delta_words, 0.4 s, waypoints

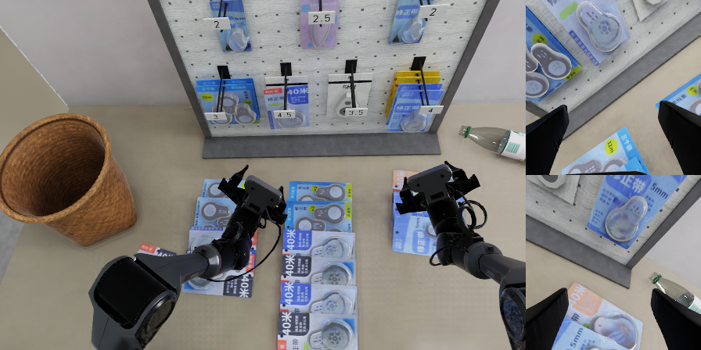R 279 801 424, 3 43 90, 90 -40 16, 83. L -89 802 430, 24 36 90, 81 44 -39, 89. Camera 927, -9 87 48, 99 11 0

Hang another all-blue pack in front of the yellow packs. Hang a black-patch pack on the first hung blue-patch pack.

R right 22 down 12 near 70 tipnear 21 ccw 15 tipright 23 open 1 L left 68 down 10 near 105 tipnear 8 cw 21 tipleft 26 open 1
